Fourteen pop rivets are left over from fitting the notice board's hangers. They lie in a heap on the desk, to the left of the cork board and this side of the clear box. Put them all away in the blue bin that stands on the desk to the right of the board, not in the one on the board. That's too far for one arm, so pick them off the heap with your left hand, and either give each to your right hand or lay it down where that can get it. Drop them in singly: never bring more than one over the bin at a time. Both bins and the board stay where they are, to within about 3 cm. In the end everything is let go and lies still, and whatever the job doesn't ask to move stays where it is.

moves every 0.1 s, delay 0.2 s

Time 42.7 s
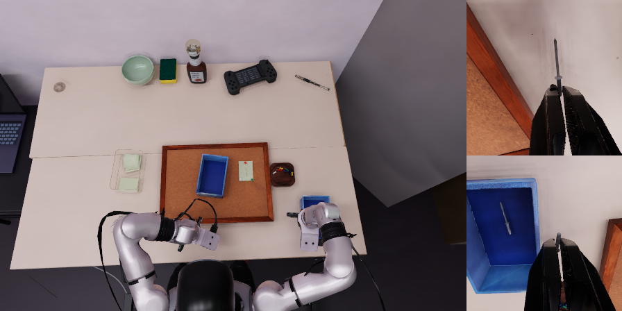C569 R558762289499600501400499506004e563695255 L469772279498600499467498405004e440696278

R529518503499522498496 L526516497500521498497
R521525502499523498496 L516517498500522499497
R510525501500521500496 L507512499500521499497
R507520502501519499496 L504509498499519499497
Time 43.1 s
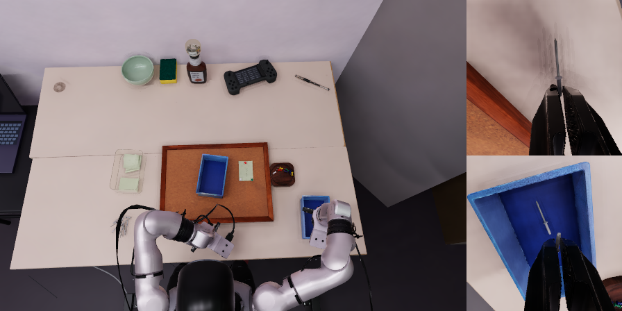C569 R569766291500600499404500529004e562697258 L479777278498600499447498415004e450700280

R504510501501512499514 L502504497499512499514
R503504500500506499512 L502501498499506499510
R503490499499497499508 L500492497499497499506
R503478498499491499500 L498485498499490499500
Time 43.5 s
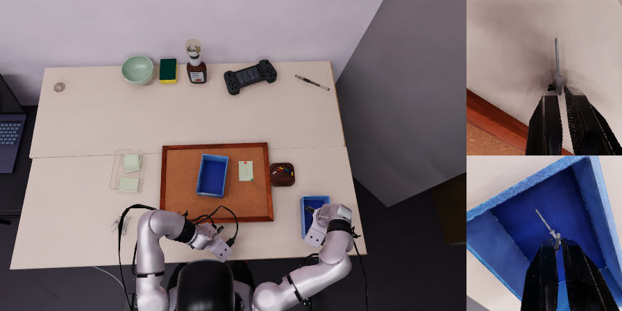C569 R570772291500600501411499546011e562700259 L480780278499600499433499426010e452700281

R495473495498485498500 L487481498499484500500
R487475492498483498500 L479481498499481499500
R474486491497481499500 L472486498499480499500
R467495491498481499500 L470490497499480499500
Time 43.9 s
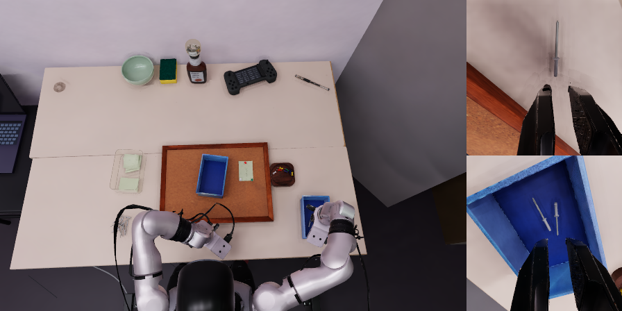C569 R568764292499600502407499537015e562697257 L476775279499600499444499417014e447698280

R462501491498481499500 L469493498499480500500
R459501493499481500500 L467494498498480500500
R459501494499483500500 L466496498498483500500
R458501495500485500500 L465497498498485500500
